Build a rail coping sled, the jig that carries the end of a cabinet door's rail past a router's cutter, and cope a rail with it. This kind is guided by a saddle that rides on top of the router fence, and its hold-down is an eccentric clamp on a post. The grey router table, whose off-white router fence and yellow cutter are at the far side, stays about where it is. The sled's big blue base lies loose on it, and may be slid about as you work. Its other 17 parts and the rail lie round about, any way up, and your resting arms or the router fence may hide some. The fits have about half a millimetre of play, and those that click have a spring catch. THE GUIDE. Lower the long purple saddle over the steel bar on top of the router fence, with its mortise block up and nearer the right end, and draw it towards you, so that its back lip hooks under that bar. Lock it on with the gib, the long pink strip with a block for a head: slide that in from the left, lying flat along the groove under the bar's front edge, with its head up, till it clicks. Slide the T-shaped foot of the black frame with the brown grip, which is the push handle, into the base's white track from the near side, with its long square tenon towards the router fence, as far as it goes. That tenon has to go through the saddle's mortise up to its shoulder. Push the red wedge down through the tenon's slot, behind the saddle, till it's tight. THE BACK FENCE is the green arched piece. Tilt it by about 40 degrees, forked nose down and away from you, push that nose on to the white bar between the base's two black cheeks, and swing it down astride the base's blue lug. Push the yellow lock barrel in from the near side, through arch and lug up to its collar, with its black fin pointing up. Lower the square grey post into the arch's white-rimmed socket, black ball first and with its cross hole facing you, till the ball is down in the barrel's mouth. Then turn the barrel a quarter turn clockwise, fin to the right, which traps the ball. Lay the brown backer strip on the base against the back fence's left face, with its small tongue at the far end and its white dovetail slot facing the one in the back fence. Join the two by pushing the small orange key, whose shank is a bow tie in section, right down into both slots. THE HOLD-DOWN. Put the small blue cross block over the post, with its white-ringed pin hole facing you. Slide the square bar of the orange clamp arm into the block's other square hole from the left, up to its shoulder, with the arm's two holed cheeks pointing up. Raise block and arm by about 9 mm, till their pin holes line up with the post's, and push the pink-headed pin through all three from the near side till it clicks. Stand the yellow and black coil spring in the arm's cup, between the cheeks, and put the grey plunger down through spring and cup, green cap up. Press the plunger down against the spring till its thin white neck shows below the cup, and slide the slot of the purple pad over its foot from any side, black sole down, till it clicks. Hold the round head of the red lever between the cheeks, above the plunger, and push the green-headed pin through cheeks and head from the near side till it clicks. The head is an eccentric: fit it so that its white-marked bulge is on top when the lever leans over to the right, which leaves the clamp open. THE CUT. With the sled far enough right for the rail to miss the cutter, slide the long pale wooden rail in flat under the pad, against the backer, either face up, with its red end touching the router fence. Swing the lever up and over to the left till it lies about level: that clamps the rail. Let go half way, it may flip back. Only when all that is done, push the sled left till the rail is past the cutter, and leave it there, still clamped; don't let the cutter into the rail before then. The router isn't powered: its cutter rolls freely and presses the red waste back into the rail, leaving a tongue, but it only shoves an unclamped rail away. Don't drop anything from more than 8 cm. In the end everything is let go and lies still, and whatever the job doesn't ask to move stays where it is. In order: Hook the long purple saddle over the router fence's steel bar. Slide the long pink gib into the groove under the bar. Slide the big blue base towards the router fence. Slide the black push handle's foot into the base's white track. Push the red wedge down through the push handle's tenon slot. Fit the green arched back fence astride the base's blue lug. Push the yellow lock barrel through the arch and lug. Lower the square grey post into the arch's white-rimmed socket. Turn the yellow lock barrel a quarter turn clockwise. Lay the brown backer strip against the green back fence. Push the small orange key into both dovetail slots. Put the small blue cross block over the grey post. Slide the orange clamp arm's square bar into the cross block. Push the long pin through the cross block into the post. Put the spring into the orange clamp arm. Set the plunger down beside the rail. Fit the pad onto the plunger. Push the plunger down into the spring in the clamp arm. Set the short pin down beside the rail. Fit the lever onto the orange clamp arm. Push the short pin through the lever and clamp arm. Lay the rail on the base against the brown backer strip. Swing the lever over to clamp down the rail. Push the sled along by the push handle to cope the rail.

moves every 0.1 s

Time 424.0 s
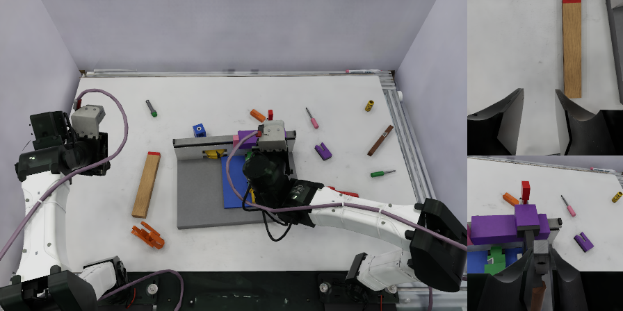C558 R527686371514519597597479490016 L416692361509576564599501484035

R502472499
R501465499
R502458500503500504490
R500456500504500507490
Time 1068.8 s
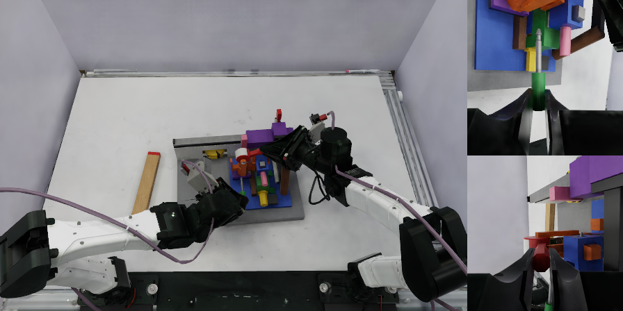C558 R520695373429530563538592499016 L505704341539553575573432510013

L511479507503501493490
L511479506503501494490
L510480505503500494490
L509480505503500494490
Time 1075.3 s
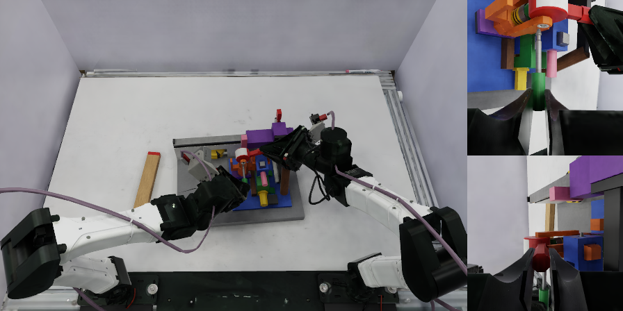C558 R520695373429530563538592499016 L507701349540548578569428508013

R498499501 L500497502503497500490
R498499501 L499497502502497499490
R498499501 L499498501502498500490
R498499501 L499498501
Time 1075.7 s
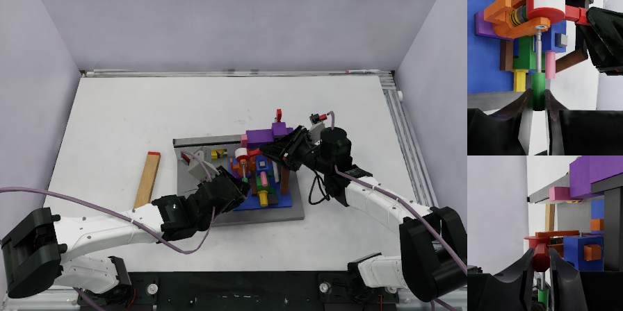C558 R520695373429530563539592499016 L507701349540547579569428508013

R498499501 L499498501
R498499501 L499498501
R499499501 L499498501
hold
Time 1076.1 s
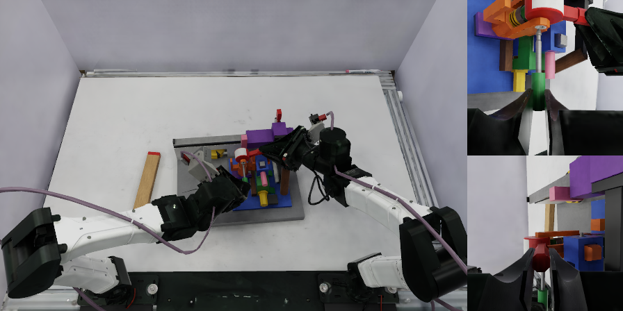C558 R520695373429530564539592499016 L507701349540547579569428508013

hold
hold
hold
R499498501
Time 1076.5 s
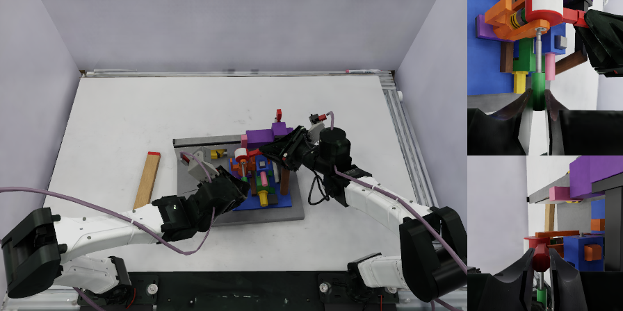C558 R520695373429530564539592499016 L506700350539546580569428508013

R499498501
hold
hold
R499498501
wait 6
L501499499
L502499499499502499490
L502499499
hold
L503499498
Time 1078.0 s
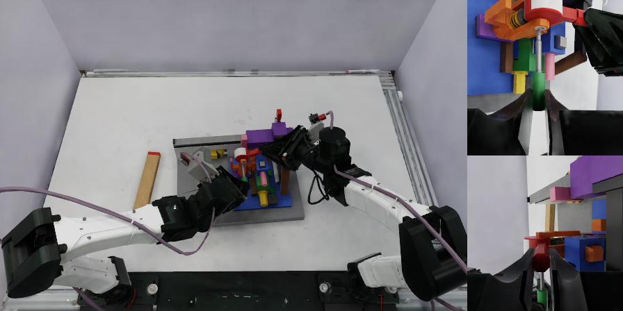C558 R519695374429530563539592499016 L507700349539546580569428508013

L503499498
L502499498
L501499499
hold
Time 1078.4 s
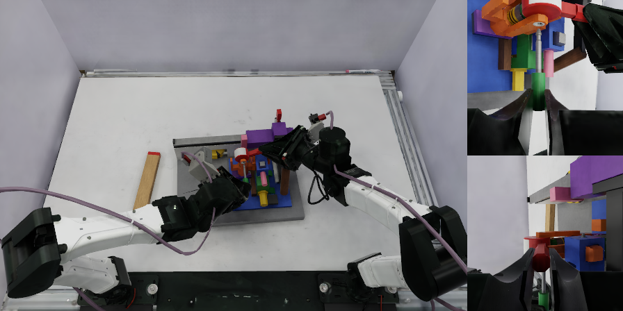C558 R519695374429530563539592499016 L507700349540547579569428507013

hold
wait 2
L498498502
L497497503
L497497504
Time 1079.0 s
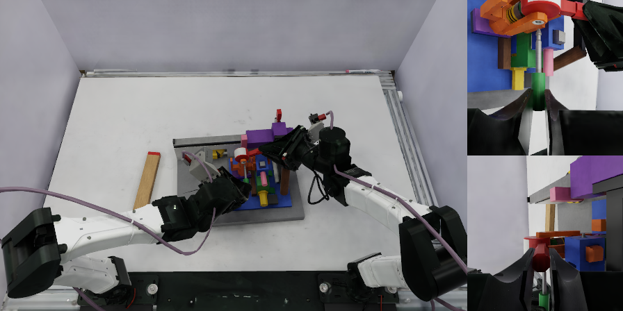C558 R519695374429530563539592499016 L507700349541547578569428507013

L497497504
L497497505
L497497504
L498497505
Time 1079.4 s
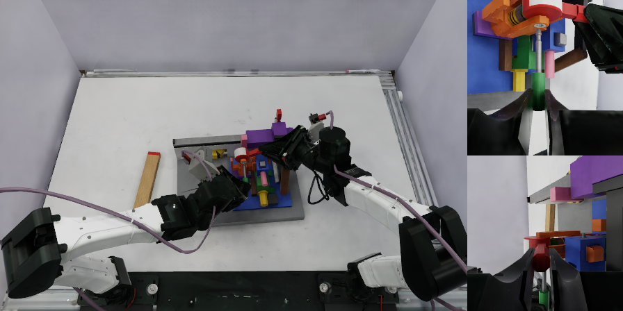C558 R519695374429530563539592499016 L507700349541547578569428507013

L498497506
L498497507
L498498509
L499498510
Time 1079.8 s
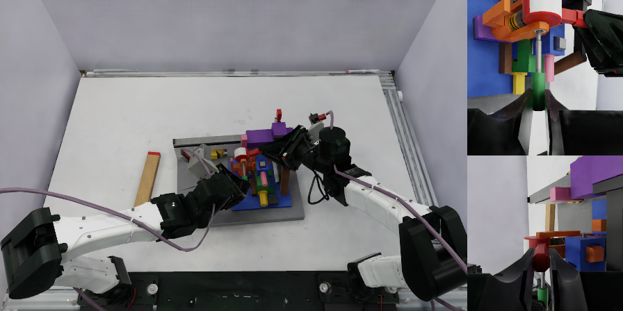C558 R519695374429530564539592499016 L507700351541547578569428507013

L499499511
L499499511
L499500512
L499499512
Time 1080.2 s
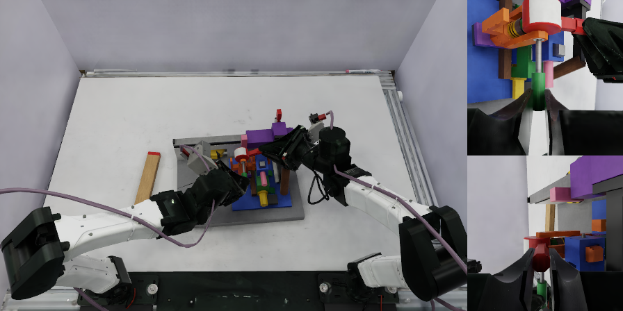C558 R519695374429530564539592499016 L506700353542546578568427507013

L500499512
L499500513
L499500513
L499499512
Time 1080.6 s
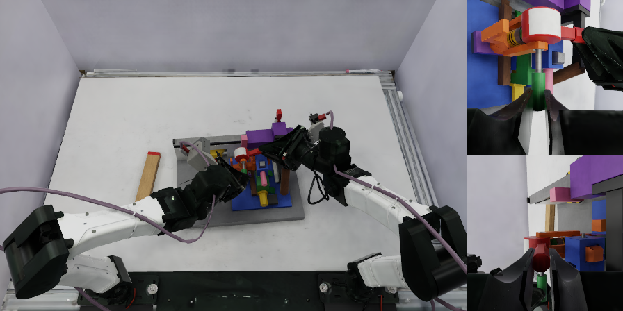C558 R519695374429530564539592499016 L506700356542546578568427506013

L499499512
L499500513
L499500513
L499500513
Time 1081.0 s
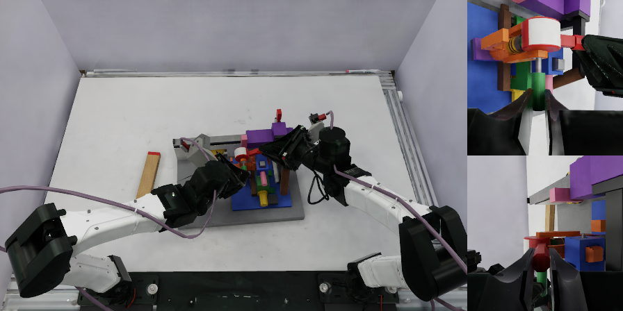C558 R519695374429530564539592499016 L506700358542546578568427506013

L499500514
L498500514
L498500515
R499500498 L498500516
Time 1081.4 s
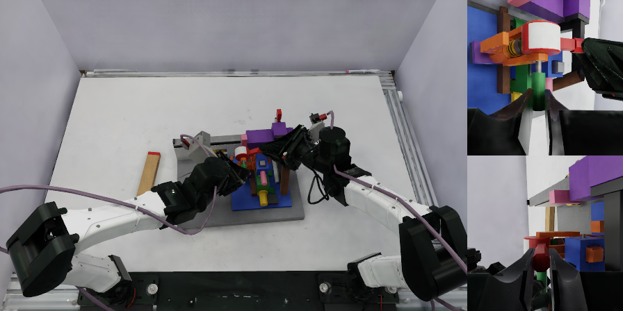C558 R520695374430531565539592498016 L506700359543546578568427506013

R498500498 L500500500500500500490
R498500498 L500500500
R498500498
R499500498
R499500498
R499500498501499500517
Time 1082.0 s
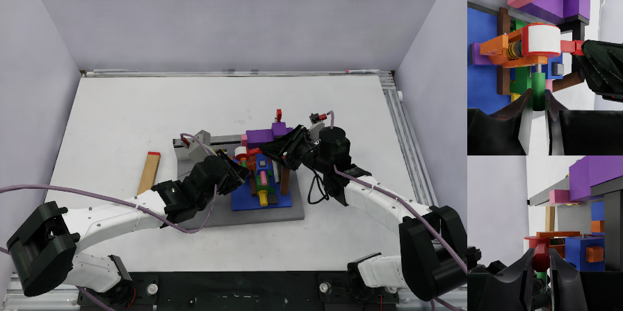C558 R520695374430531565539592498016 L506700360543546577568427506013

R499500498501499499517
R499500498501499499515
R499500498
R499500498
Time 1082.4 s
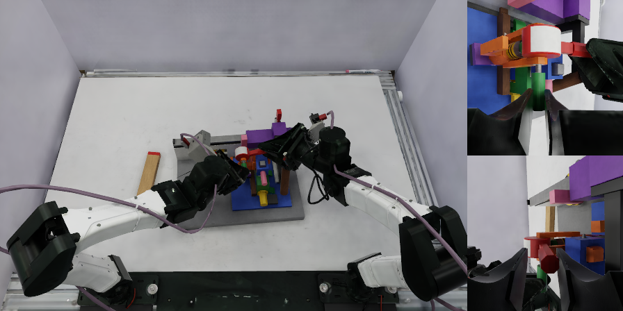C558 R520695374430530565539592498031 L506700360543546577568427506013

R499500498
hold
R507497493
R515494488500501500500
R524492480
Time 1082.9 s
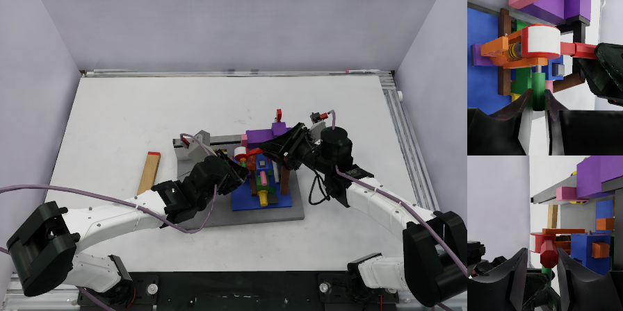C558 R520691373429528565538593502031 L506700360542546578568427506013

R529496474
R532508481496502493500
R531519488495502487500
R534525496495503481500
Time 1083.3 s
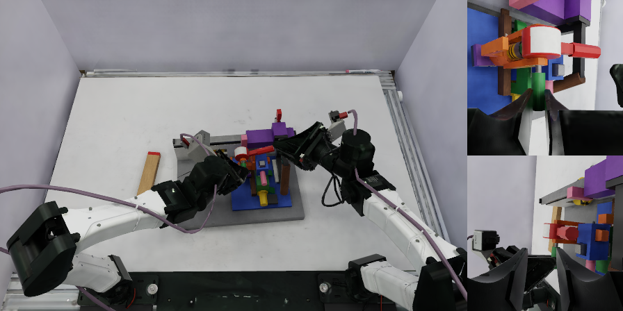C558 R529685369432526568541591506031 L506700360542546578568427506013

R538521501497504477500
R543511503501504474500
R545507502503504472500
R548511500501503470500
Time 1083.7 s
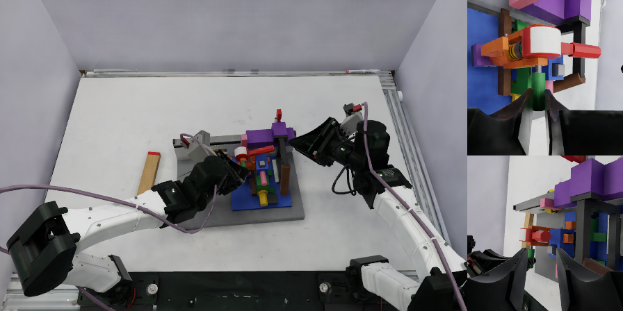C558 R540683371442536573560579509031 L506700360542546578568427506013

R549516498499503469500
R551519496497503469500
R552519494496502469500
R553520491495501469500
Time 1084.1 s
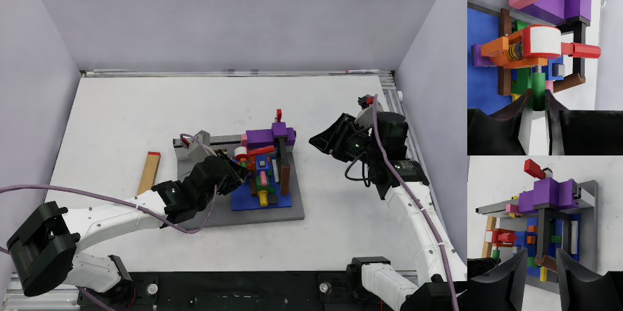C558 R554683372455547576580560510031 L506700360542546578568427506013

R553519490494500469500
R550521488492498470500
R548522487491497472500
R545524486489497474500
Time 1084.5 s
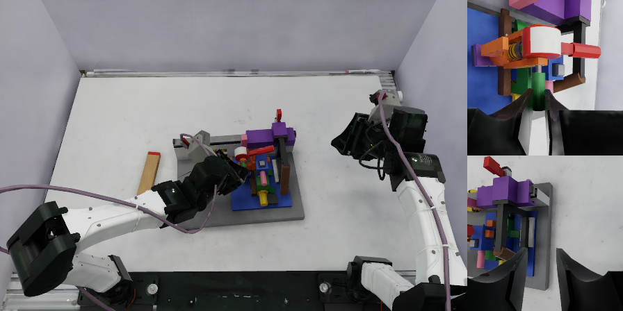C558 R567683371468556576592536512031 L506700360542546578568427506013

R542524485489497476500
R538522485489496479500
R536520485489496481500
R526518488490497487500
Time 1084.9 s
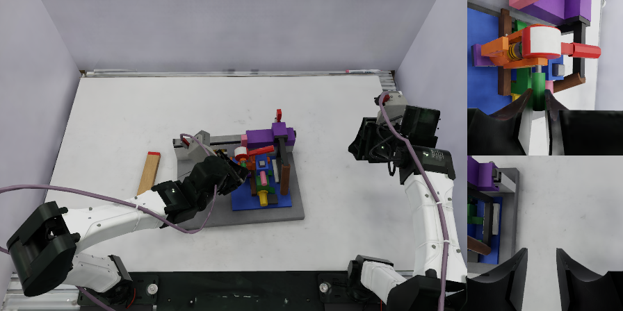C558 R578685368478565573597518514031 L506700360542546578568427506013

R523518488490498488500
R520517488490498490500
R518516490491499492500
R518514491491499493500
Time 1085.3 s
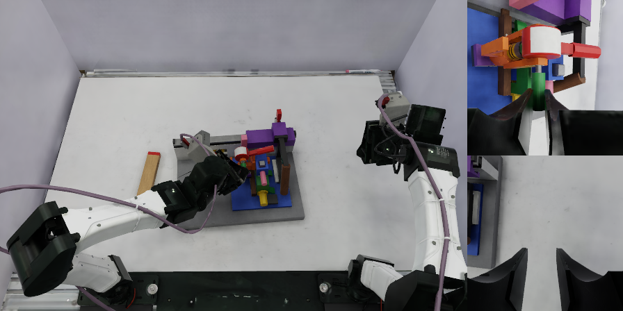C558 R582687366482569570598508517031 L506700360542546578568427506013

R516515491492500494500
R515514491492500494500
R515514490492500495500
R514514490492500495500
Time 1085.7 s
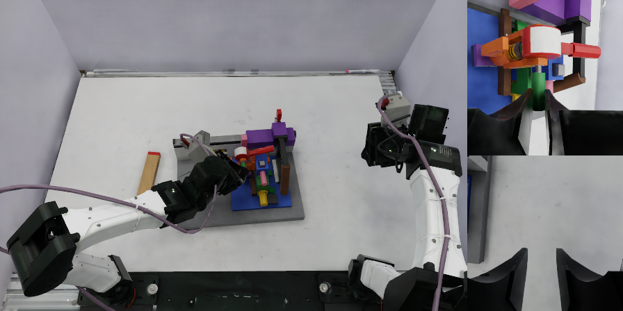C558 R585688365484571568598503519031 L506700360542546578568427506013

R512513492492501497500
R510513492492501497500
R510513493492501498500
R509512493493502498500
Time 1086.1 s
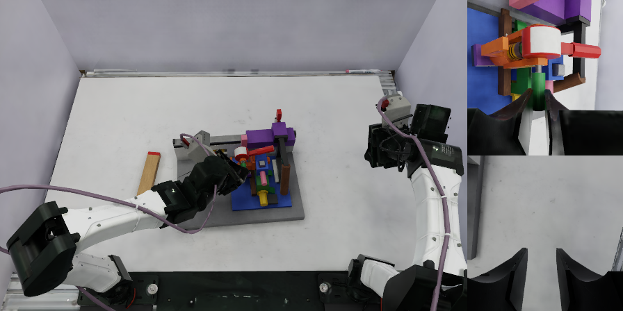C558 R587688365486573567598499521031 L506700360542546578568427506013

R508512493493502499500
R505512494494502500500
R504511494494502501500
R504511494494503501500
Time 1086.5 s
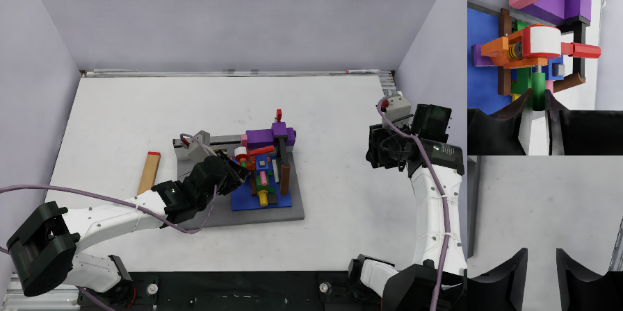C558 R588688365487573567598498521031 L506700360542546578568427506013

R504511494494503501500
R504511494494503501500
R504511494494503501500
R504511494494503501500
R504510495494502501500
R503509496495502501500
R501505497497501501500
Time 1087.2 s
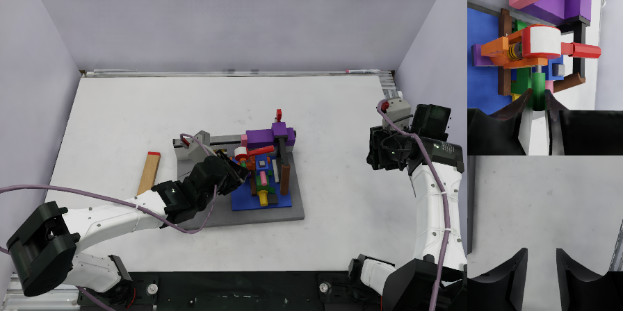C558 R589691363488576563598500520031 L506700360542546578568427506013

R500502498
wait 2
L500500500
L498499503501499500490
L497498506501498500490
L497497506
L497496508502497499490
L496495510502496499490
L495495511502496499490
L494494513503495499490
L493492516504494499490
L493492517504494499490
L492491519504493499490
L491490521505492498490
L491490522505492498490
L490488524505491498490
L489487526506490498490
L489487527506490498490
L488486529507489498490
L487485531507488498490
L486484532508488498490
L485483534508487498490
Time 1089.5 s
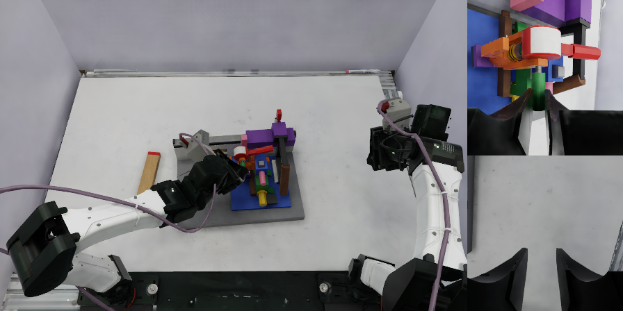C558 R589691363488577563598500519031 L506700360542546578568427507013

L484482536509486498490
L484481537509485498490
L484482537509485498490
L484482536509485498490
L484481536509485498490
L484482536509485498490
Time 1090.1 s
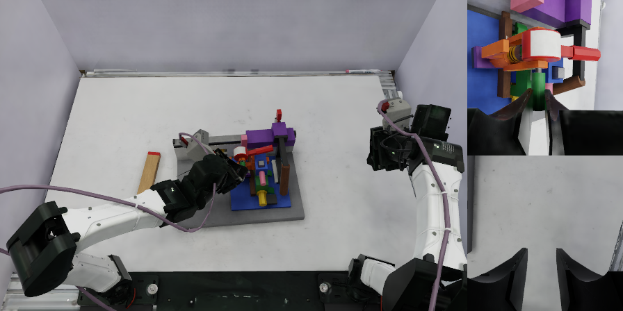C558 R589691363488577563598500519031 L505700361541546578568427507013

L484482536509486498490
L487482531508487498490
L487482531508487498490
L487482531508487498490
L488484528508489498490
L489486525507490499490
L491488521506491499490
L492490518505492499490
L493492515504494499490
L494493512503495499490
L495495510503496500490
L496496507502497500490
L497497506502497500490
L498498504501498500490
L499500501500499500490
L499501500
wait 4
L500501498500500500490
L501502495499501501490
L502503493498502500490
L503504490498503501490
L504505488497504501490
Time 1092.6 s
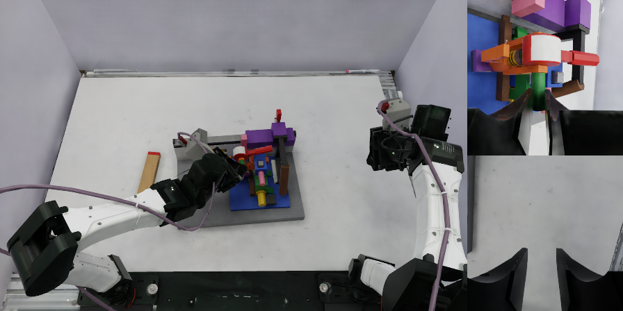C558 R589691363488577563598500519031 L505700362541546579567426508013

L504506487497505501490
L505507484496506501490
L506508482496507501490
L506509481496507501490
L506510480495507502490
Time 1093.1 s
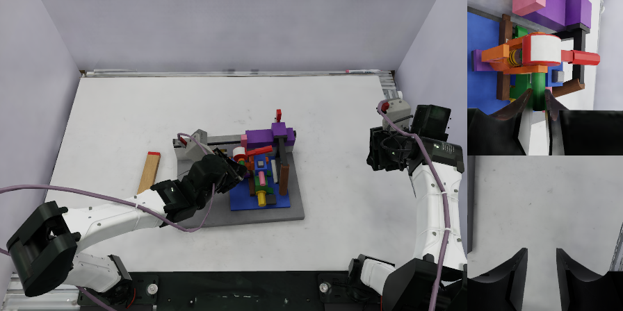C558 R589691363488577563598500519031 L505700362541546579567426508013

L507510478494508502490
L507511477494509502490
L508512475493510502490
L509513472493512502490
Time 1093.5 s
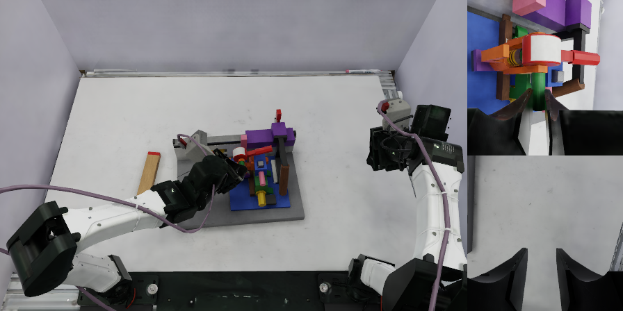C558 R589691363488577563598500519031 L505700361540545579567426508013

L509514471492512503490
L509514472492512503490
L509514473492512503490
L509514474492512503490
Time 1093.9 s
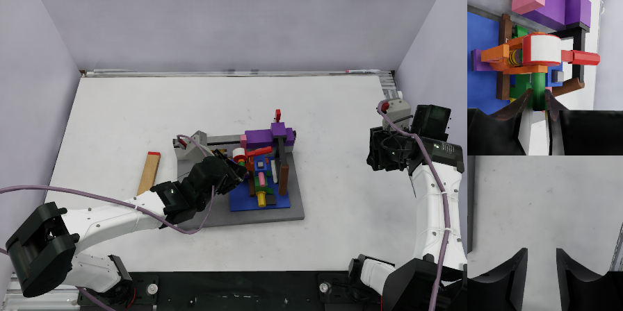C558 R589691363488577563598500519031 L505700361540545579567426508013

L509514474492512503490
L509514474492511502490
L509514474492511502490
L509514474492512502490
L509514474493512503490
L509514474493512503490
L509514474492512503490
L509514474492512502490
L509514474492512502490
L509514474492512502490
L509514474492512503490
L509514474492512503490
L509514475493511502490
L508512478494510502490
L507511482495508502490
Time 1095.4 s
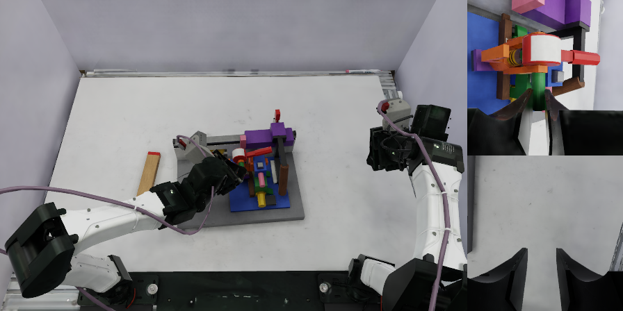C558 R589691363488577563598500519031 L504700360540546580567426508013

L506509485495507502490
L505507488496506501490
L505507488496506501490
L504506490497505501490
L504505492497504501490
L504504493498504500490
L503503495498502500490
L502501498499501500490
L501501498
L501501498
L502501498
L503501497
L503501497
L503501497
L503501497
L503501497
L503501497
L502501497
L503501497
L503501497
L503501497
L503501497
L503501497
L502501497
L502501498
L501501498
L501501498
L501501498
L502501498
L502501498
L501501498
L501501498
L501501498
L501501498
L501501498500501500518
L501501498500501500518
L501501498500501500516
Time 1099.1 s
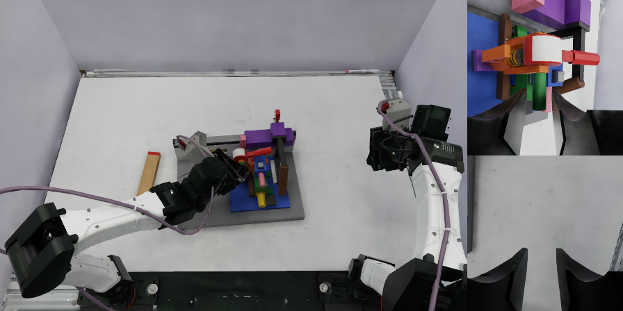C558 R589691363488577563598500519031 L504700360540545580567426508029

L501501499
L501501499
L501502499
L501501499
L495496494
L489491489500500500500
L484487484
